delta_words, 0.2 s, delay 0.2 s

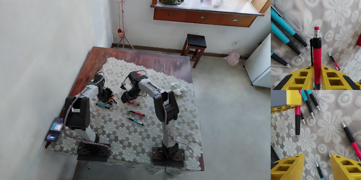R -46 868 511, -51 85 -9, 66 46 60, 40. L -153 887 543, 38 89 27, 68 -46 57, 9. Camera 968, 2 82 57, 100 -3 0

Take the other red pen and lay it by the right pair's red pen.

R left 2 up 14 near 15 tipnear 7 cw 11 tipleft 12 open 1 L right 47 up 25 away 2 tipaway 13 cw 18 tipright 11 close 9
